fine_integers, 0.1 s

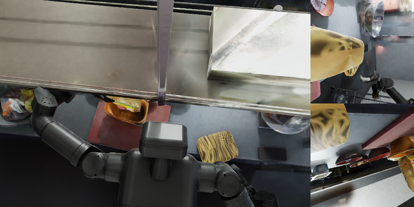R 77 -342 123, 78 61 -14, 31 -18 93, 104. L 368 265 269, -22 -94 -28, -97 22 2, 59. Camera -38 3 1416, 31 4 -95, 11 -99 -1
7671,-34240,12346,12465,17302,17705,10391,36751,26546,26946,12291,-15216,9025,5890

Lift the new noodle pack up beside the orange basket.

7440,-34747,9498,10320,17808,17826,10496,37052,26481,27338,12188,-15301,9165,4808
